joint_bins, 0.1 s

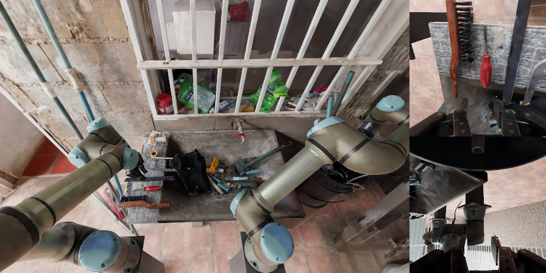R joints 29 -39 44 -27 -100 -182, 325 -708 505, -59 72 -37, -78 -63 1, 38. L joints 75 -101 131 -113 -117 75, 317 228 434, -22 -40 -89, 97 0 -24, 39. Camera -116 -37 1223, 64 -3 -77, -4 -100 1

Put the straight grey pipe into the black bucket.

130 125 128 130 124 128 109 128 128 128 128 128 128 115
